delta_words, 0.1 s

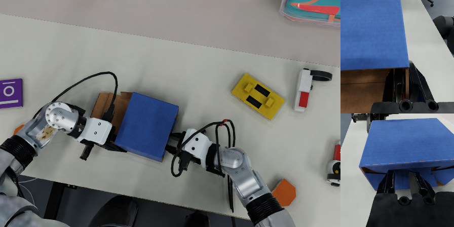R -10 858 154, -86 39 34, 38 2 93, 18. L -108 869 139, 78 55 -31, -36 -1 -93, 4. Camera 899, 0 97 25, 100 0 0

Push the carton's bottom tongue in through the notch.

R right 3 down 2 near 2 tipaway 0 close 1 L right 0 close 3
